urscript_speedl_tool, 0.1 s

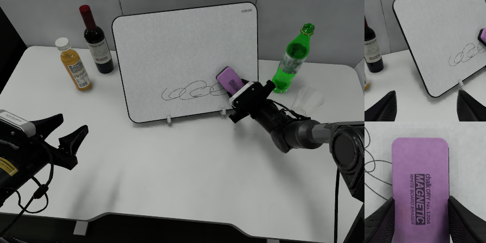R 160 587 462, -39 32 86, 73 -47 50, 47. L -230 455 263, 41 33 85, 90 -1 -44, 57. Camera 685, 0 86 52, 100 0 0

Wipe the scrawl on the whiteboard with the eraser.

speedl(in_tool([0.118, -0.161, 0.052, 0.00, 0.00, 0.00]), a=5) # right
rq_move(251) # right
speedl(in_tool([0.000, 0.000, 0.000, 0.00, 0.00, 0.00]), a=5) # left
rq_move(110) # left
